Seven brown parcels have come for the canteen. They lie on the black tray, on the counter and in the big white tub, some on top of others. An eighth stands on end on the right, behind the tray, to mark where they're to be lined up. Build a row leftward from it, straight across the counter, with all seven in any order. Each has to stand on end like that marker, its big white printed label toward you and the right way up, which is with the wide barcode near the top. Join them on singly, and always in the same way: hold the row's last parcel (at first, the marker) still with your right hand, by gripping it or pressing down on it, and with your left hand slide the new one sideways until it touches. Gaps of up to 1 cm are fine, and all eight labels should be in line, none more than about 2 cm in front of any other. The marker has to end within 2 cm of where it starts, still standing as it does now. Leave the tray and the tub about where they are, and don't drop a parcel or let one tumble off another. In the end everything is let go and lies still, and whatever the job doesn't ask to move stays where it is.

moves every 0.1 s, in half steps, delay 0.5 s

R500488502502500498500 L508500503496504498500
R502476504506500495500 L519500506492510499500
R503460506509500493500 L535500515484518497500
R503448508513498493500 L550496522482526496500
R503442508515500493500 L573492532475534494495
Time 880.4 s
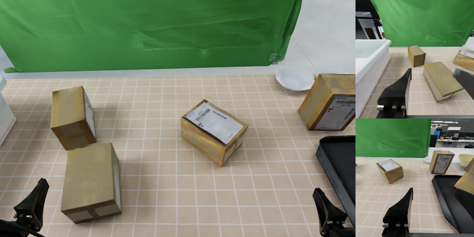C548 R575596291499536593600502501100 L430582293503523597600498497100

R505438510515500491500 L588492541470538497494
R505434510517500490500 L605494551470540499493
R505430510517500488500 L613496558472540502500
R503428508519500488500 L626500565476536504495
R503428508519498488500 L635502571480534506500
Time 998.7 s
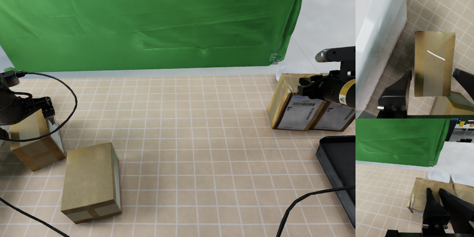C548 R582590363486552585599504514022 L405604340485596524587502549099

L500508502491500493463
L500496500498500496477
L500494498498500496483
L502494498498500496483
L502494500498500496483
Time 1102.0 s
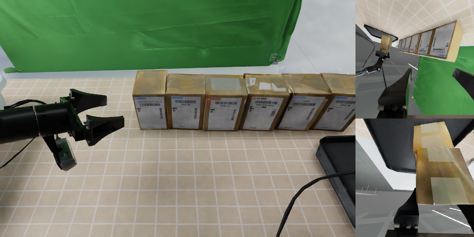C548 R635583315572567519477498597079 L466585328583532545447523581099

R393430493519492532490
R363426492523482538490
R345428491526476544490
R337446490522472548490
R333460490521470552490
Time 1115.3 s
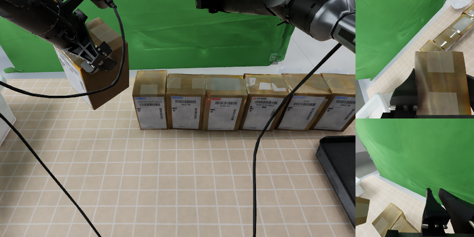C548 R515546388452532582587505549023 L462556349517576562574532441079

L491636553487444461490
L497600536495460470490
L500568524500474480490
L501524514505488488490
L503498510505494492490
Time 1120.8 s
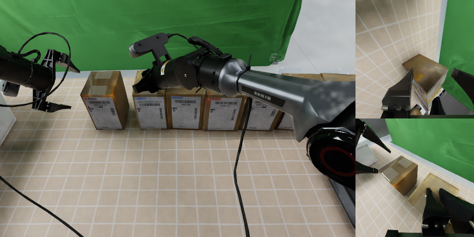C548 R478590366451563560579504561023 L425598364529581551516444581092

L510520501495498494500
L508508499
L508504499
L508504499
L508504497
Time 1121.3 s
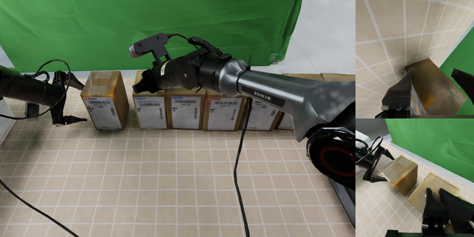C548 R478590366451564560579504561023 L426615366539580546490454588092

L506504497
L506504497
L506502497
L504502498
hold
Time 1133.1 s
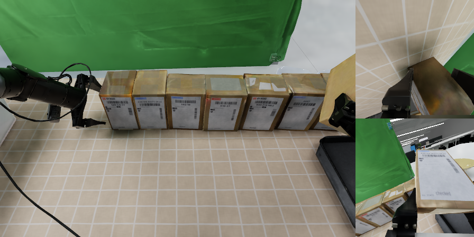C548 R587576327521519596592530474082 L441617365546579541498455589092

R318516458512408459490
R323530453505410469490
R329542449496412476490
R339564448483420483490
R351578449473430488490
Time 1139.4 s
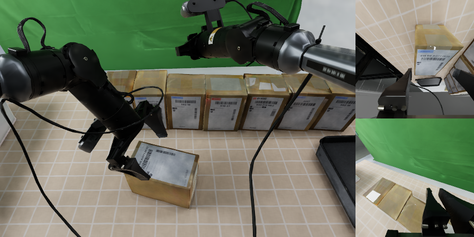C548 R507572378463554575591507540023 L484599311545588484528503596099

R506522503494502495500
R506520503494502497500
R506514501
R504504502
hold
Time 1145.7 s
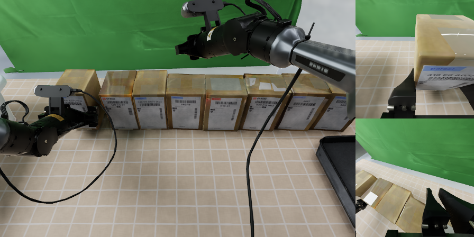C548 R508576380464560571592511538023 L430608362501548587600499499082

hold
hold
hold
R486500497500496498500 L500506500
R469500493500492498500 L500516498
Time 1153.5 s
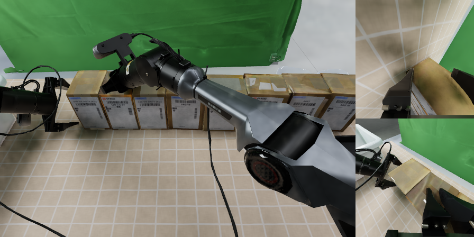C548 R458591367446564555574503568023 L419616366536573558498439579092

R500470500504500504500 L497480486
R502452498506500505516 L496460472504496500509
R504432496509500507516 L497446462506492495509
R511428487506500505540 L498434448505488492505
R519426482504500504536 L497430440505486488500
R526430476502500502540 L504424429510494495500
R528436474500500502530 L509422421514502503500
R530442473500500502517 L512434433515508509500
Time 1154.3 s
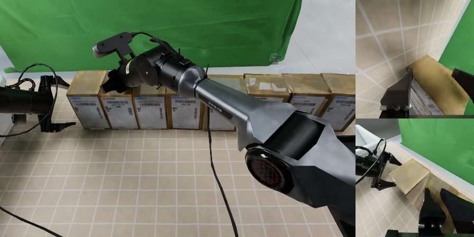C548 R458590367446564555574503568034 L419611363536572559498437578097

R532442473500502502500 L511452447511510511500
R532444471500500500500 L506478471507506507500
R532442471500500500500 L503494486
R530446473500500500500 L500502496
R528448475
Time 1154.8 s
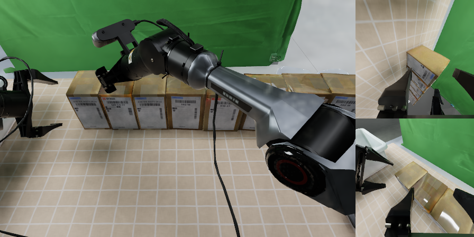C548 R462581362447565554574503568097 L419595349535567566493432573099

R517458486
R508466495
R502472502
R502474502
R502474504
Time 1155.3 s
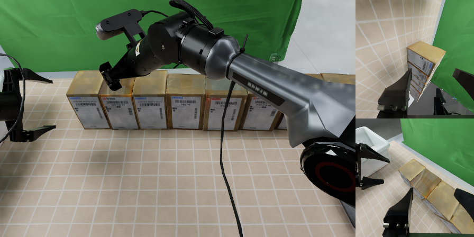C548 R469575355449568552574503568099 L420591344534565568499428570099

R500476504
R500482504
R498488502
R498490502
R498492502
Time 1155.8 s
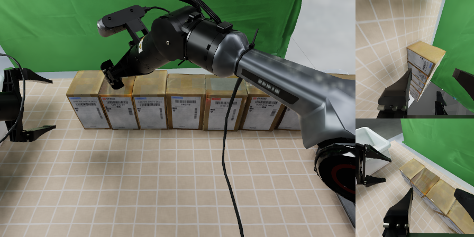C548 R470573354449569552574503568099 L420591344534565568499428570099

R498494502
R498496502
hold
hold
hold
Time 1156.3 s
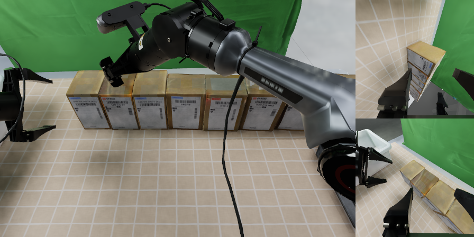C548 R470571354448568553574503568099 L420591344534565568499428570099

hold
hold
hold
hold
hold
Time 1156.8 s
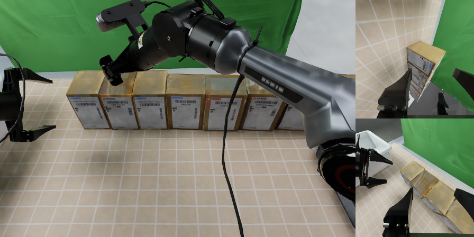C548 R470570354448567553574503568099 L420591344534565568499428570099

hold
hold
hold
hold
hold
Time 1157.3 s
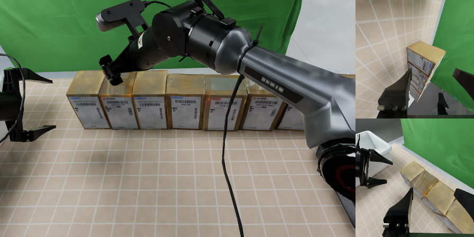C548 R470570354448567553573503568099 L420591344534565568499428570099

hold
hold
hold
hold
hold
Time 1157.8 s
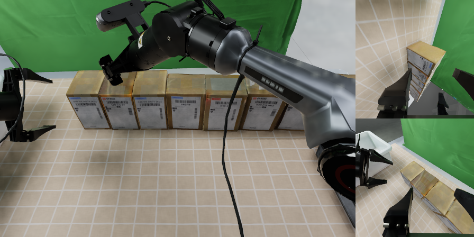C548 R470570354448567553573503568099 L420591344534565568499428570099

done
